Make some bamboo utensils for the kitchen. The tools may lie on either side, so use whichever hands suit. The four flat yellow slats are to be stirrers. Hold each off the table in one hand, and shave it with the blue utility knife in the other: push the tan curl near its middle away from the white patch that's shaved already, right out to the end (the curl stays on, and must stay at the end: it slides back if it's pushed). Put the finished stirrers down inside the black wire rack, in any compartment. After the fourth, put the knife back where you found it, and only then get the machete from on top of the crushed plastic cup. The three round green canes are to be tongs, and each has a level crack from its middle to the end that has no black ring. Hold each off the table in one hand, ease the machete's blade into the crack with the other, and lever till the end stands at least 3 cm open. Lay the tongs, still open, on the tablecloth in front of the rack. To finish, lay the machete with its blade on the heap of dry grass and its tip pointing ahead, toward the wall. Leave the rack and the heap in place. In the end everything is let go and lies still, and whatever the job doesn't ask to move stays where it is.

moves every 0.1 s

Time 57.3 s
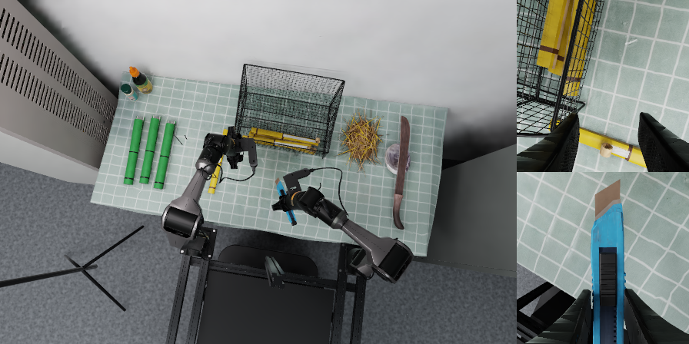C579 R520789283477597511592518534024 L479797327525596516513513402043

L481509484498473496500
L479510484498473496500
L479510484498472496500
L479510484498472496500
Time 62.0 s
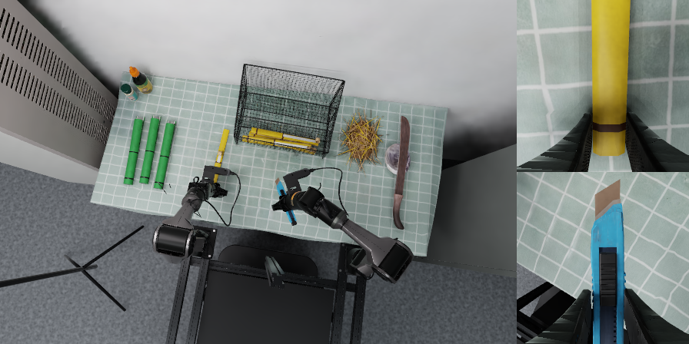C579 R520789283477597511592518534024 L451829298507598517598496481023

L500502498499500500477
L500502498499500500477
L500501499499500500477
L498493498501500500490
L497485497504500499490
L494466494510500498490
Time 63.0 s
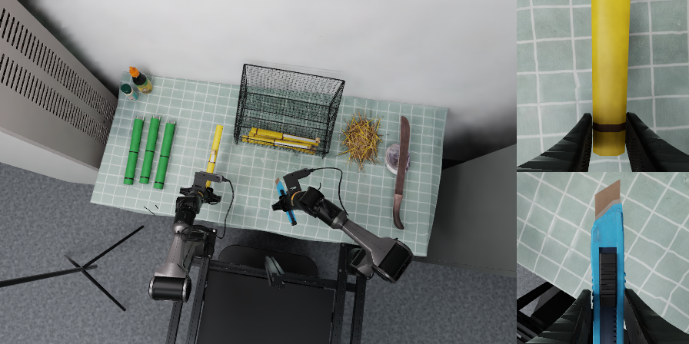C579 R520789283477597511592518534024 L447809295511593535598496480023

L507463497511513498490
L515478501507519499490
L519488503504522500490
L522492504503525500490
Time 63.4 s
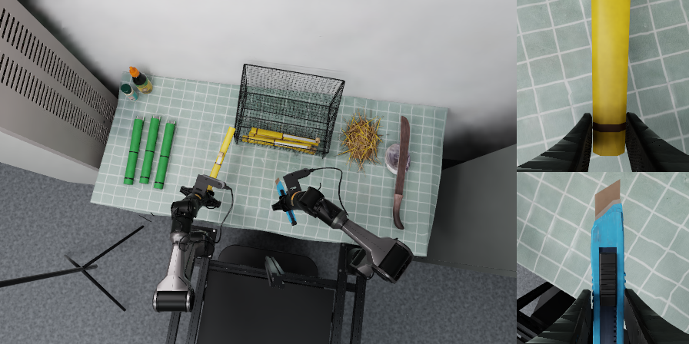C579 R520789283477597511592518534024 L451804293518591536592497461023

L523494504503525501490
L524496503502526501490
L524497503501526501490
L526497504501525500490
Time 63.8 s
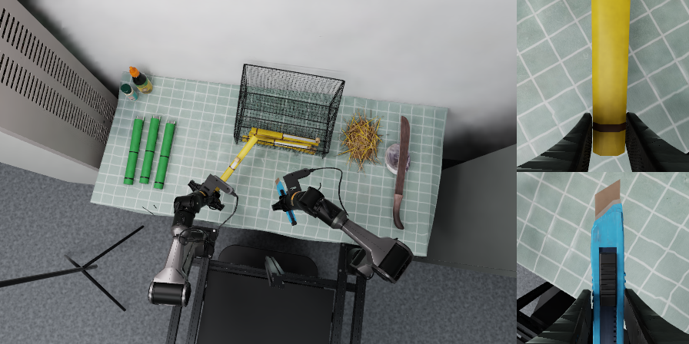C579 R520789283477597511592518534024 L458805292526592528578498437023

L528497503501525500490
L532497503501525500490
L536497503501525500490
L539497504501525500490
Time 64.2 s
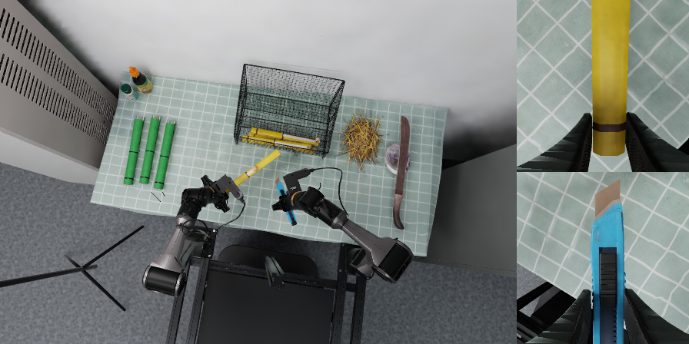C579 R520789283477597511592518534024 L468806291531594517557496418023

L540497505501525500490
L539496505502524500490
L536496505502522499490
L530495505502517499490
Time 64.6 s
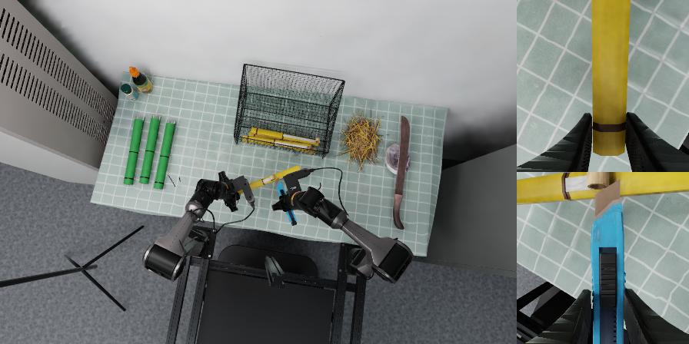C579 R520789283477597511592518534024 L477808290531595507536495407023

L526495505502514498490
L522495504502511498490
L520495503502510498490
L518494503502509498490
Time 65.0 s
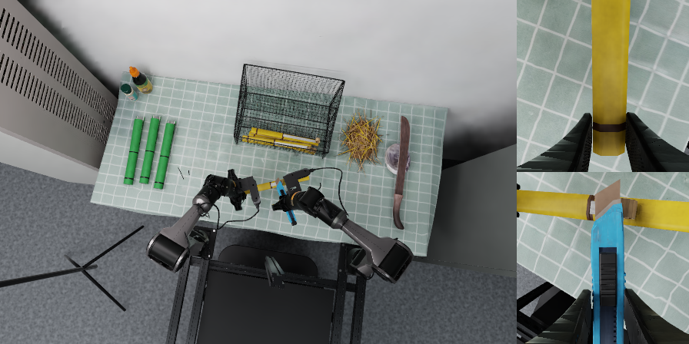C579 R520789283477597511592518534024 L483809291531595502523494403023

L516494503502508498490
L513494503502506498490
L512494502502505498490
L513494502501505498490
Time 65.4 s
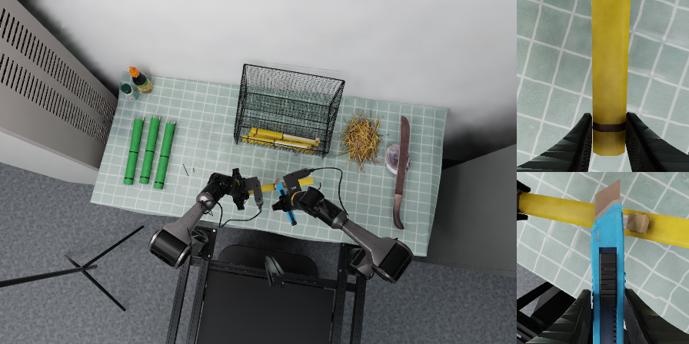C579 R520789283477597511592518534024 L486809291531595500517494402023

L514494502501506498490
L511494502501505498490
L508494502502503498490
L506493501501502498490
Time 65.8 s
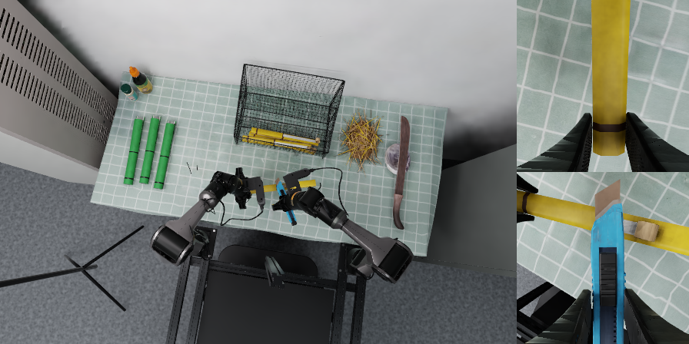C579 R520789283477597511592518534024 L488809291531595499513495401023

L506493501501501498490
L505493502501501498490
L505494501501501498490
L504495501
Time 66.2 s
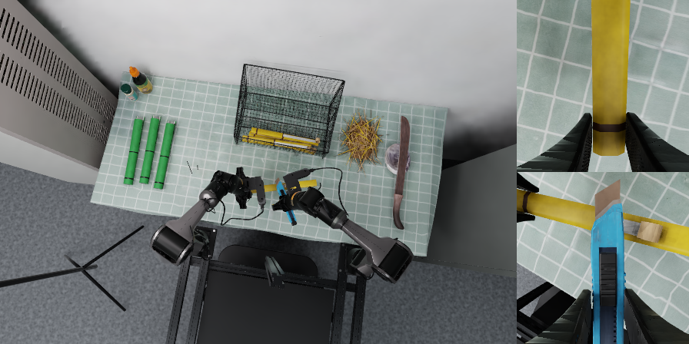C579 R520789283477597511592518534024 L489808292531595499512495401023

L503496500
L502497500
L501498500
hold
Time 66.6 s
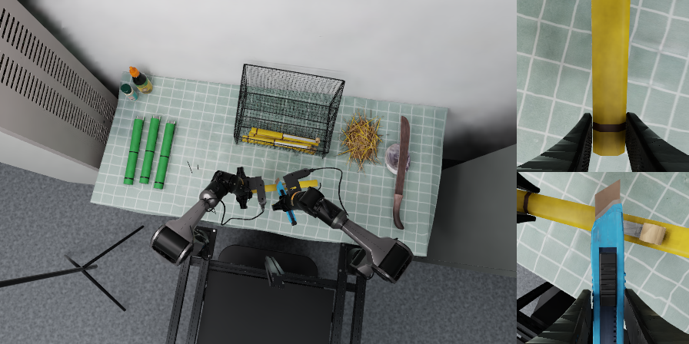C579 R520789283477597511592518534024 L489808292532595499512495401023

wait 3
R501504502
R502508504500500501490
R505513506
R507515508500500503490
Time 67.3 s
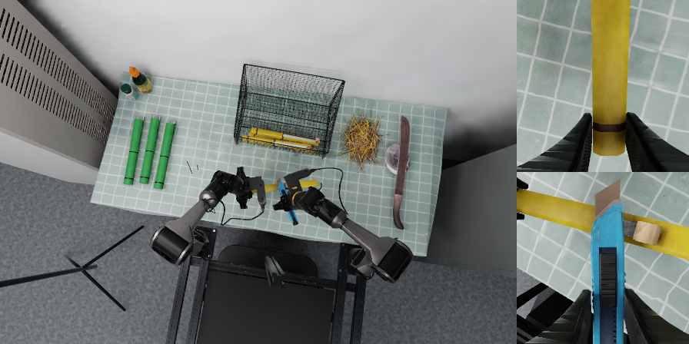C579 R522791283478597510593517534024 L489808292532595499511495401023

R515509507500500503490
R522503506
R530497505
R537494505
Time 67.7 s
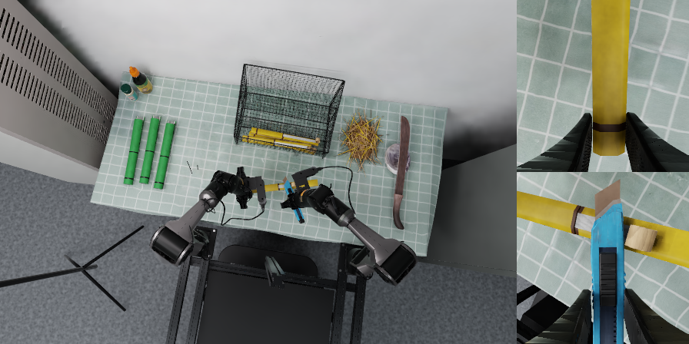C579 R529794285476597509592520534024 L489808292532595499512495401023

R539493504
R540492503
R540492503
R540492503
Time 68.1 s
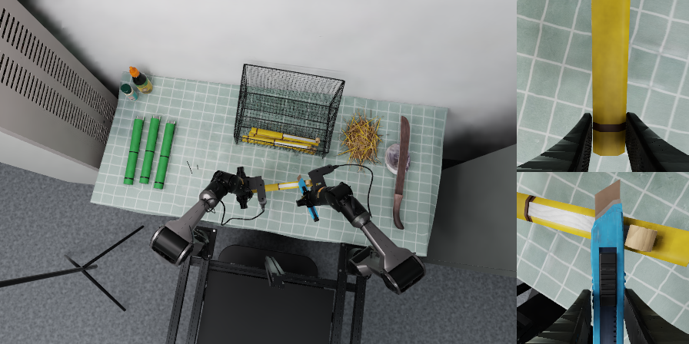C579 R542792287476597509592520533024 L490807292532595499512495401023

R533493502
R526493502
R515495501
R508496500
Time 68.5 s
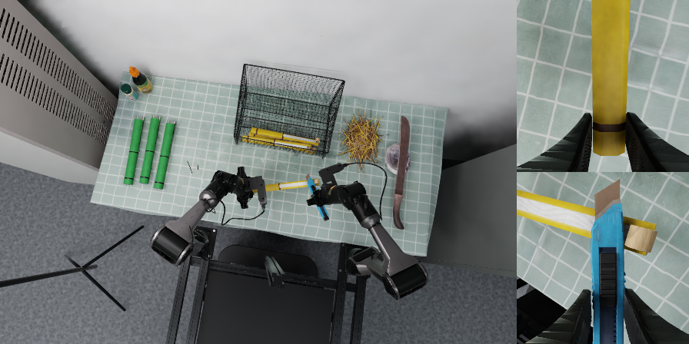C579 R548790287474596509591522535024 L490807292533594499512495401023

R507498500 L497501499
R506498500 L497501499
R502495500 L498501499
R497493499 L498502499
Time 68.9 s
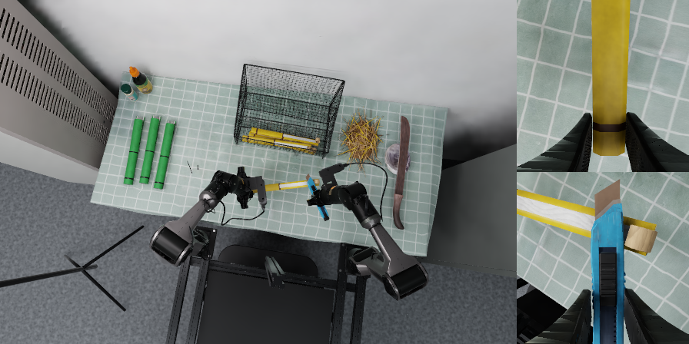C579 R548790287474596509591522535024 L490807292533594500512495401023

R489487498503503501490 L498502499
R481481498506502502490 L498502499
R480479500509502503490 L499501499
R481480501510501504490
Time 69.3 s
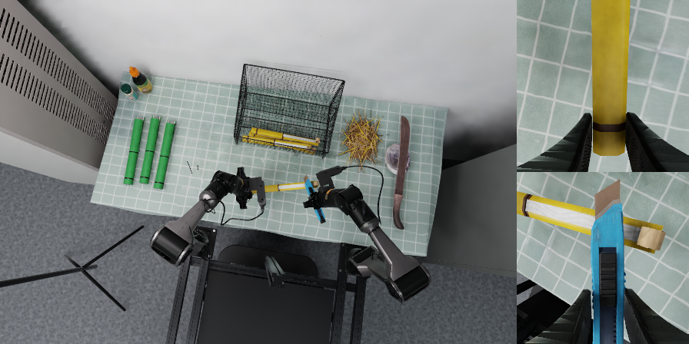C579 R544787285475596512592520532024 L489807291532595499510495401023

R487485503508501503490
R491489504506500503490
R494491504504500502490
R494492504503499502490
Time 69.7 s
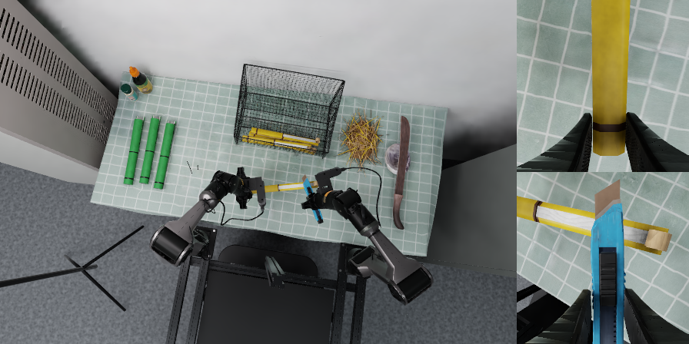C579 R543785285474595515593520532024 L489807291532595499510495401023

R495492504503499502490
R495493504503499502490
R496494503502499502490
R497496502
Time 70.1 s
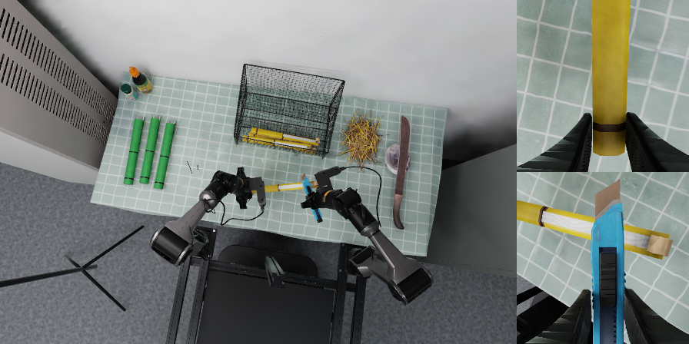C579 R542784286473595517592520532024 L489807291532595499510495401023

R498497501
R498499500
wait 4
L499498506501501500490
L499495512502503500490
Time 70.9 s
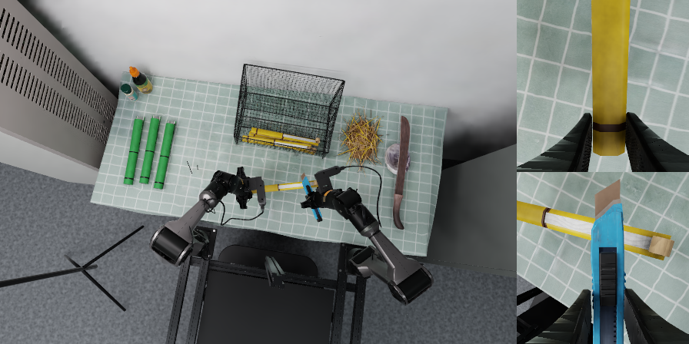C579 R542784286473595518592520533024 L489807291532595499511495401023

L498491523504505501490
L496488531505507502490
L495486536505508502490
L493486537505509503490
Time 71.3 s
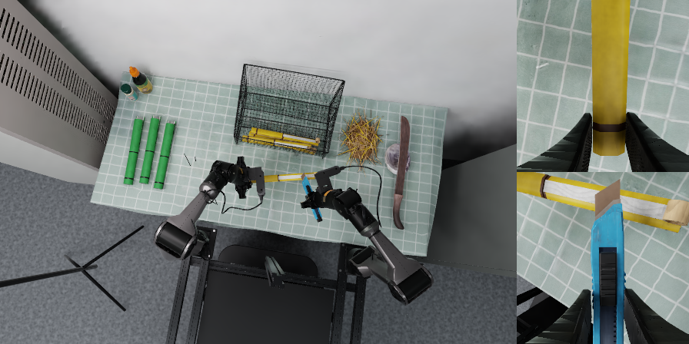C579 R542784286473595518592520533024 L489803302532595502506500400023

L493486537505509503490
L493487536505509504490
L493487536505509504490
L492487536505509504490
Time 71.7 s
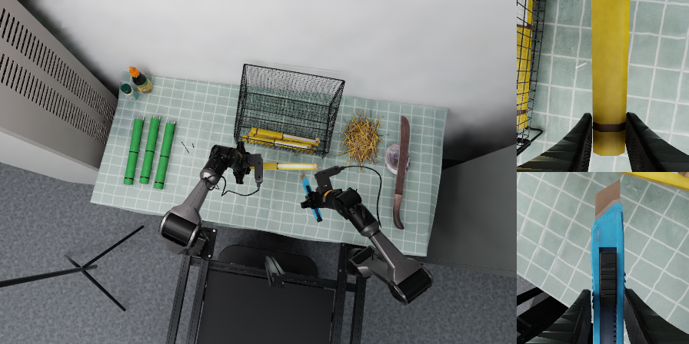C579 R542784286473595517592520533024 L487799315530595505498505400023

L492487536504509503490
L492487536504509503490
L495490536505508503490
L498493536505506504490
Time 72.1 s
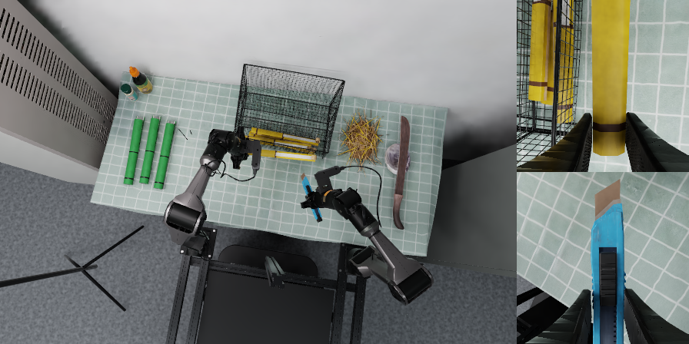C579 R542784286473595517592520533024 L486795327529595507490510401023

L501497537505505504490
L503500538505504504490
L504501539505503504490
L504501539505503503490
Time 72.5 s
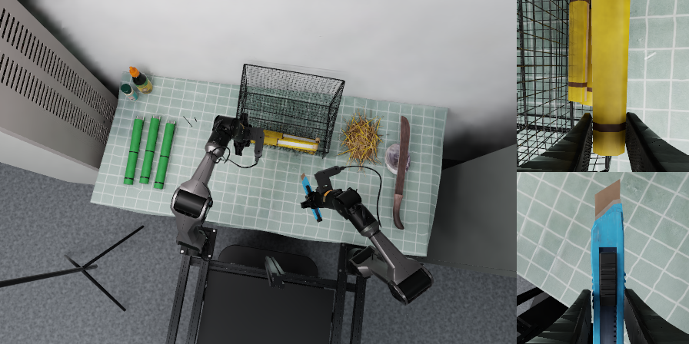C579 R542784286473595517592520533024 L487795340526596511487515402023

L503501533505503503490
L502500526504502503490
R504506502501500498490 L499500515503502502490
R508512503501500497490 L498499507
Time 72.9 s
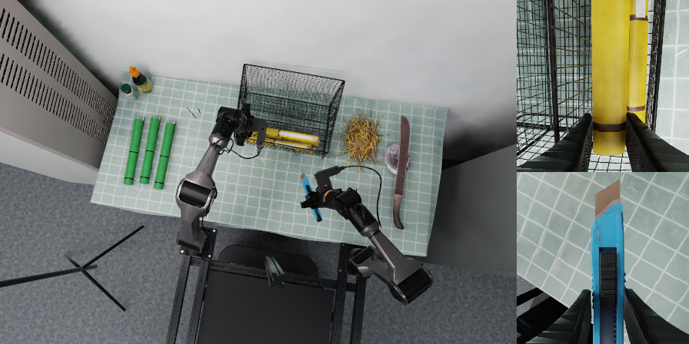C579 R542784286472594518592521533024 L489796347525596514485518403023

R516524505501499494490 L498503502501501503490
R523533506501498492490 L498507502501500505490
R528539508501497490490 L498513503502500507490
R529541510501497489490 L498519503502499509490
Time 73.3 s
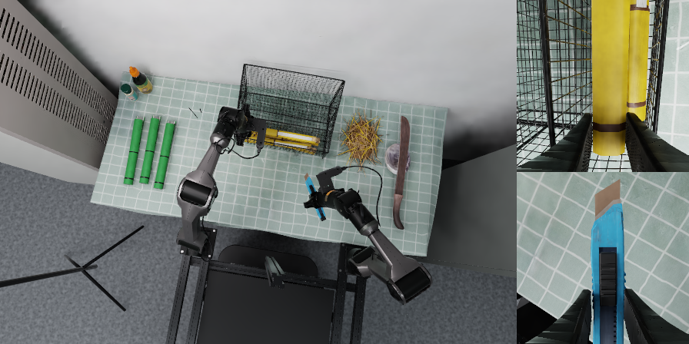C579 R547792288477596519592515535024 L487798348521597514485518403023

R529542510501497489490 L499521503503499510490
R529542509501497489490 L499523502502497512490
R529542509501497489490 L499520502502497511490
R529541508501497489490 L499516502502498509490
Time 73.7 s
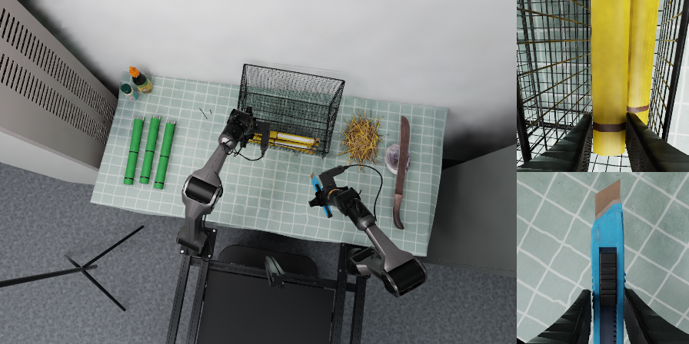C579 R555804291486597520592505538024 L487805348509598516486517403023

R524543507501498491490 L499509502502499505490
R519544505500498493490 L499505501502500503490
R513542502500499495490 L498503501501500502514
R509538500500499497490 L498503500501500502508
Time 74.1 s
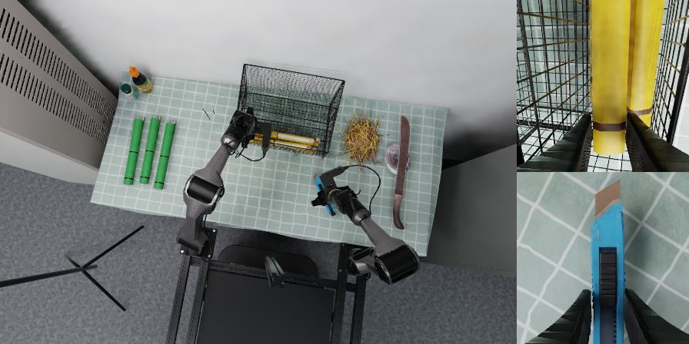C579 R559817293491597522592499540024 L487806349507598517486518403028

R506529499 L498498499500501499506
R505521498 L499492498500502497500
R505513497 L499480495499503491500
R505508497 L499469492498504486500
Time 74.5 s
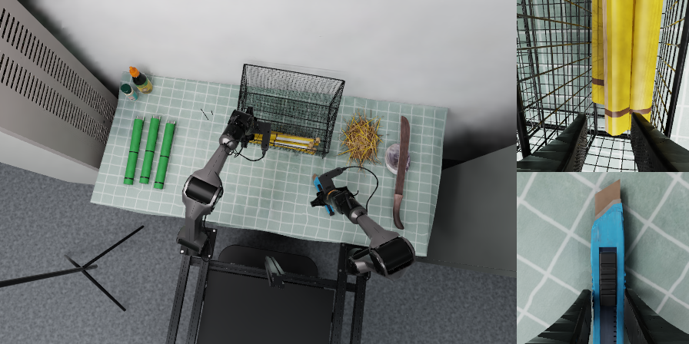C579 R559822293491597523592499540024 L488805349511598517486518403031

R506506496498500498527 L495468484497500485500
R506506496498500498527 L493472476497497487500
R506498496498500498522 L490483467497491491500
R506490496499500499500 L487490462497487495500
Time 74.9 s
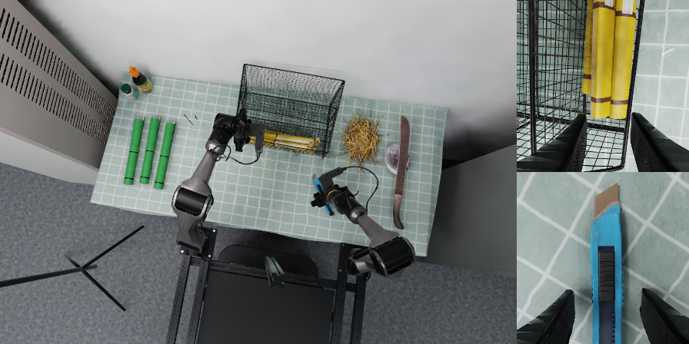C579 R560821293491597523592499540049 L486795341525596515494517402031

R509477496501501500500 L482496464497484497500
R511465497503502500500 L479498470498482497500
R520469497502505500510 L472501478498481498518
R528477496500507500510 L466503485499480498518
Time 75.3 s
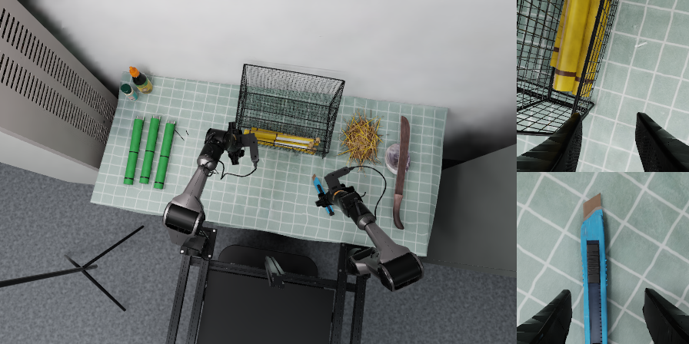C579 R564812293492596527593498537056 L479795331524596516513513402044

R536487496499509500506 L461505490499480498510
R539493495498510500500 L459506491499481498500
R541496494498511500500 L459507492499481498500
R541498492497511500500 L460507491499481497500
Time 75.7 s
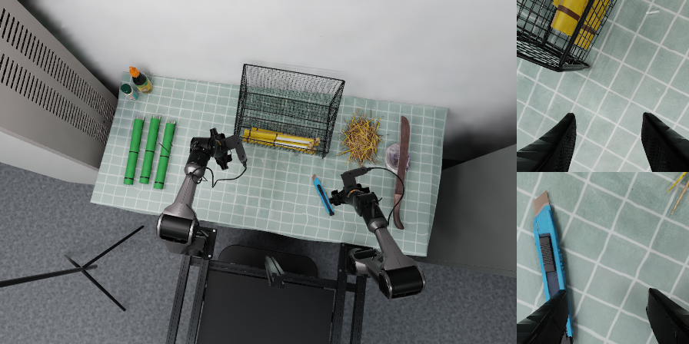C579 R575809294494596528596498527059 L467797328522596519532511406049

R541499491497510500500 L461507491499480497500
R540499492497510500500 L461506491498480497500
R540499492497510501500 L461506491498481498500
R539498492497510501500 L461506491498481498500
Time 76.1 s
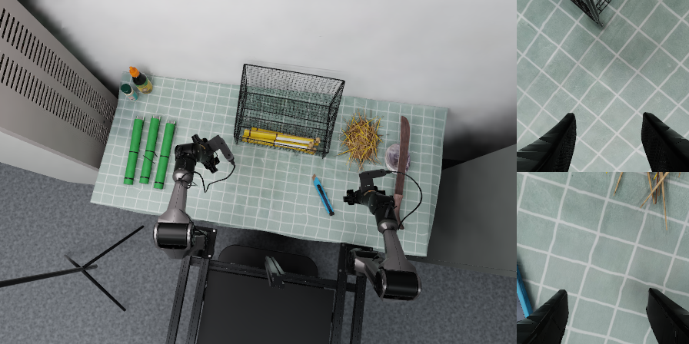C579 R590808292498596527599498513059 L453800324519596521554507416049

R539497493498510501500 L460507491499481498500
R538496495498510501500 L460507491499481498500
R538496496498510501500 L460507491499481498500
R538498496498510501500 L461507491499481498500
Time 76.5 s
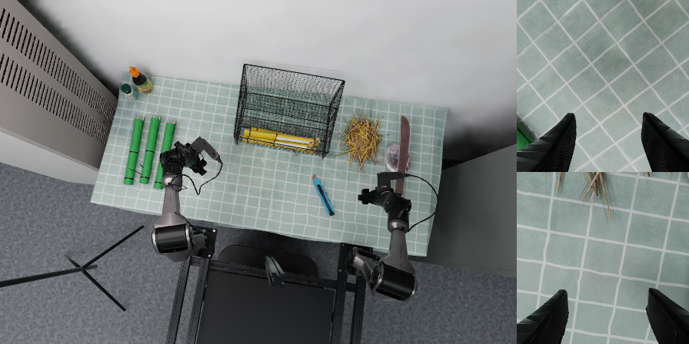C579 R603806292502596527600498501059 L440802322516596523571504430049

R538498496498510501500 L461508490498481498500
R538499495497510502500 L461508490498481498500
R538498495497510502500 L461508490498480498500
R538499495498510502500 L461508490498480497500
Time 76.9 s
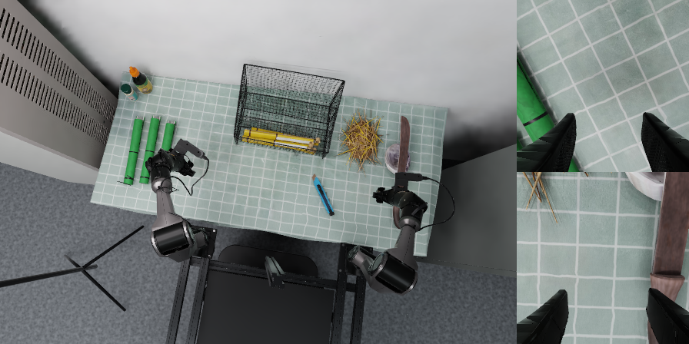C579 R615805291504596526600498490059 L428804319513596524583502445049

R536499496498510502500 L461510490498481497500
R535499496498510502500 L460511490497481497500
R526499497498508502500 L462511490497482498500
R517500497498505502500 L466510491498483498500
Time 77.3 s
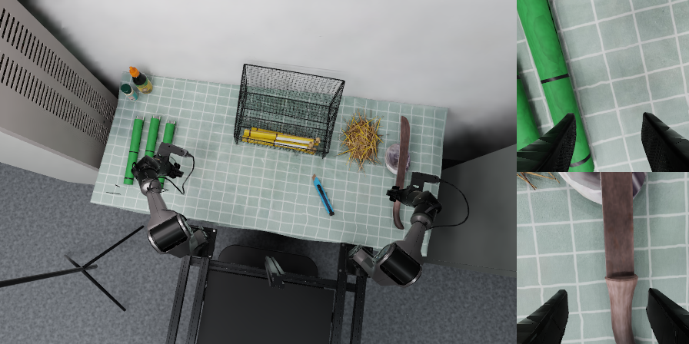C579 R628804291508597525598498478059 L414807315511597523594498466049

R509501497498503502500 L473506494499487499500
R504502497498501502500 L476505496499489499500
R501502497 L480504498499491499500
R499503497 L481503499500492500500
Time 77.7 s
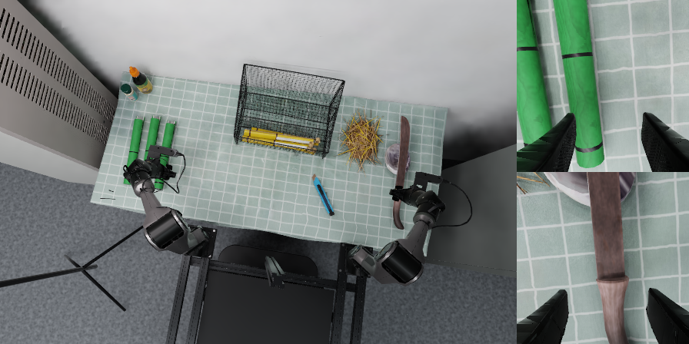C579 R630804291508597525597498477059 L408809313509597523597496477049

R499503497 L484502499500494500500
R499502497 L486501499500495500500
R499502497 L489500500500496500500
R499502498 L490500500500496500500
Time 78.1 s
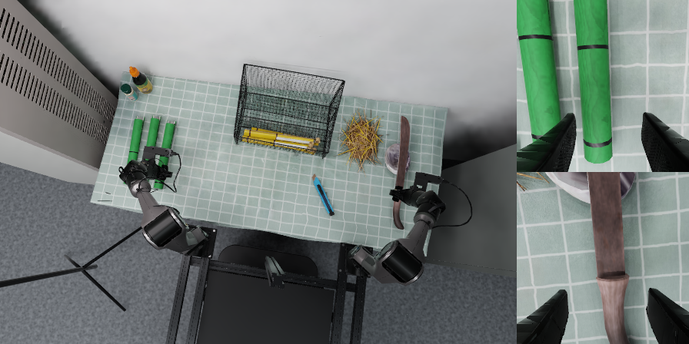C579 R630804290507597524597499477059 L404810313509597523599495484049

R499501499 L490501500500496500500
L489501499500496500500
L490501500500497500500
L493500501
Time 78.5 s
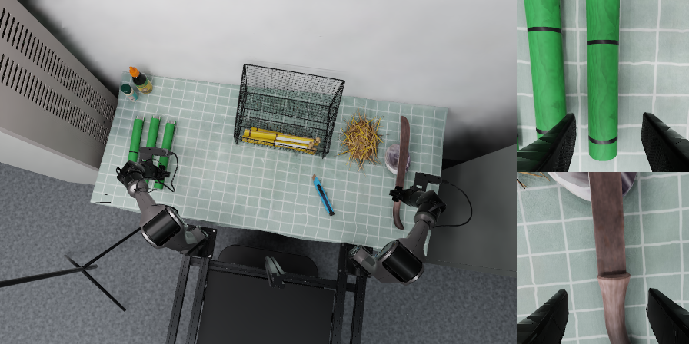C579 R630805290506597523597499477059 L401811312508597523599494488049

L495499501
L497499501
L497499501
L497499501
L497499501
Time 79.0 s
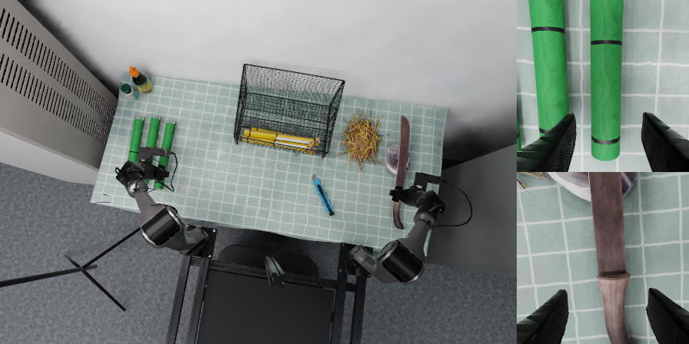C579 R630805290506597523597499477059 L401811312508597523599495488049

hold
hold
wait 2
R500505496 L500506498499500500500
R501511493500498500500 L500512495498500501500
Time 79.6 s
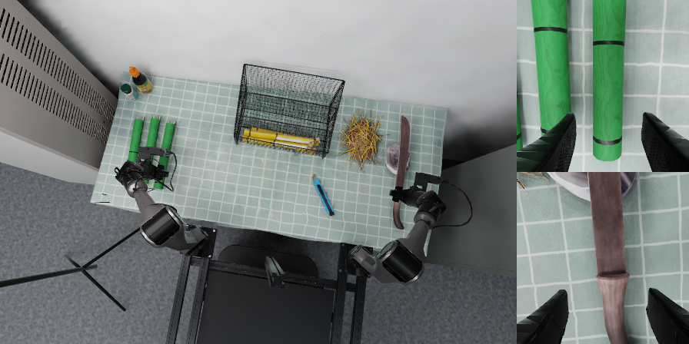C579 R630805290506597523597499477059 L400811312508597523599495489049

R501521486499496500500 L499522490496501501500
R501529481499494500500 L500530485494501501500
R501531482499494500500 L500533485494502501500
R501530485500495500500 L500532486495501501500
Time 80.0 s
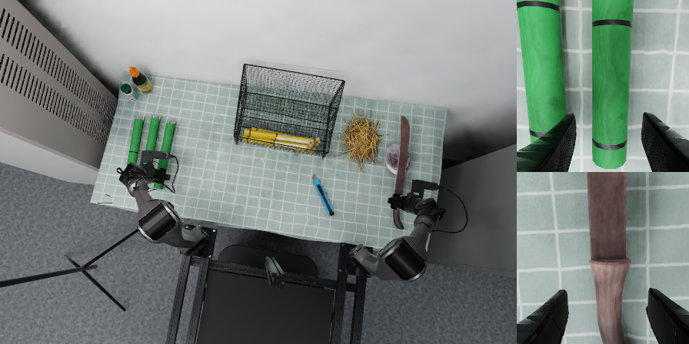C579 R630813284504597522599500483059 L400819309507598519599495489049

R501526492500497500500 L500528491497501501500
R500524496 L501526494
R500520498 L501520496
R500516498 L503516497
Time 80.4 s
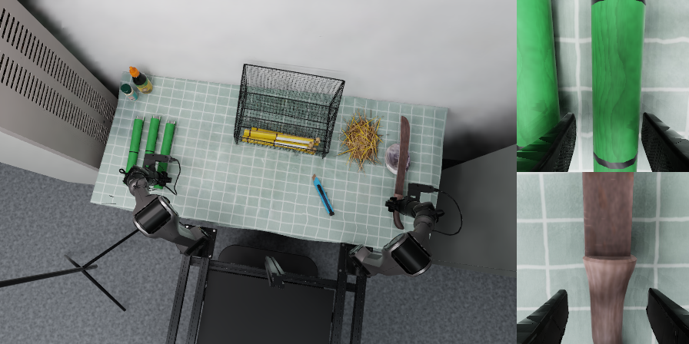C579 R630820283503597522599501485059 L399826308506598517599496488049

R500510499 L503510497
R499506499 L504506497
R499504498 L504504497
R498503498 L504504496
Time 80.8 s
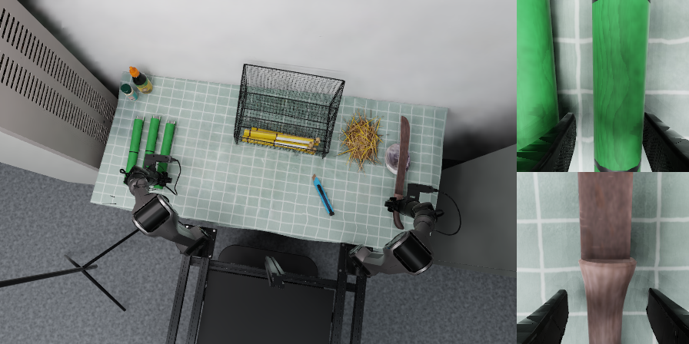C579 R631821283503597523599500485059 L399828308506598517599496488049

R498503498500500500460 L504503496499500499460
R498503498500500500460 L504503496499500499460
R499502498500500499460 L503502497499500499465
R499501499500500499474 L503502498499500499467
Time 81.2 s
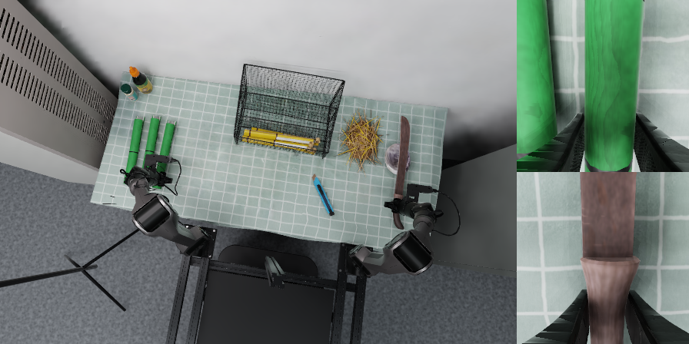C579 R630822283503597523599500485026 L399828308506598517599496488034

R499501499500500500475 L503502498499500499467
R500501499500500500475 L503502498499500499467
R500501499500500500475 L502502498
R499493499 L502494495502500499490
R499485499 L501487492504500499490
R496468500502499499490 L503473488507502498490
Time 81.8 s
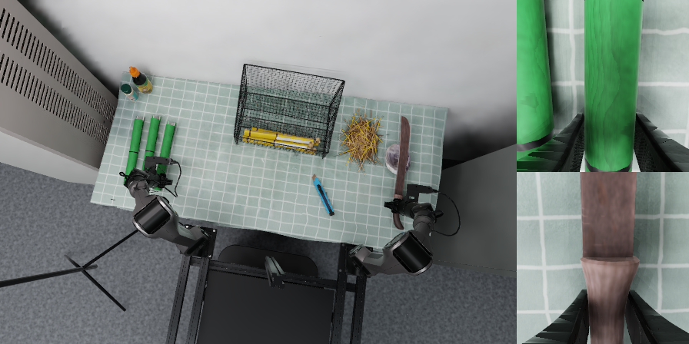C579 R629821282502597522599501485026 L399827306507598518599495488034

R496451502504499498490 L504459487511503499490
R491445507505496497490 L510459490510507500490
R485448509506495496490 L516466493508509502490
R483455510505494495490 L518474495506510502490
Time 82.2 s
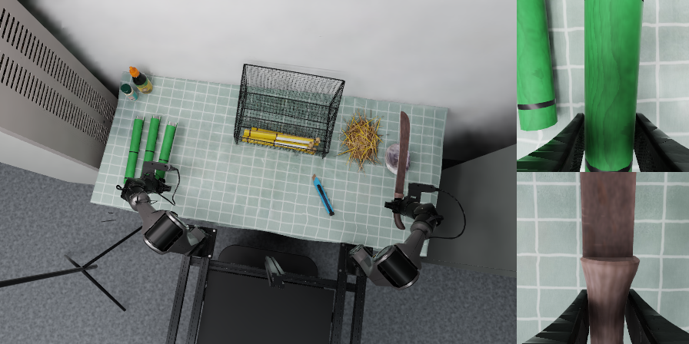C579 R625808283501597525599502488026 L402816302508596527598497481034

R477460511505492496490 L521478497504510502490
R474461512505492496490 L523480498504511503490
R472461512506491495490 L525481499503512503490
R470461513506491495490 L526482498503514504490
